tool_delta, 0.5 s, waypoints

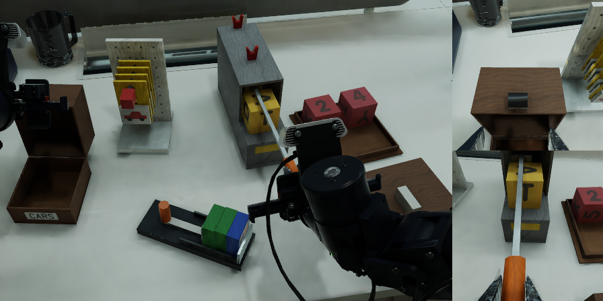R 92 482 405, -23 42 88, 97 0 25, 15. L -276 419 484, 3 58 82, 100 -1 -4, 45. Camera 602, 0 73 68, 100 0 0

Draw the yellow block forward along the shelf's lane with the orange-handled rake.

R488503478498499502485 L500500500500500500500
